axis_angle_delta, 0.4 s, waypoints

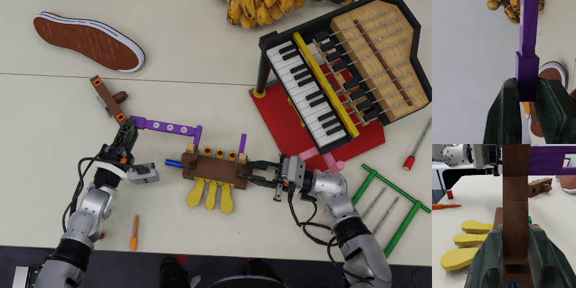R 309 -27 74, 21 98 1, 98 -21 0, 18. L 396 200 125, 93 -37 0, 0 0 -100, 13. Camera 87 38 933, 31 0 -95, -2 -100 0

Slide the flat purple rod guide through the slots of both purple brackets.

right position: 0.0 0.0 0.0; gripper: 0.0
left position: -1.0 -4.7 0.0; rotation: 0.18 -0.03 -0.98 0.6; gripper: 0.0
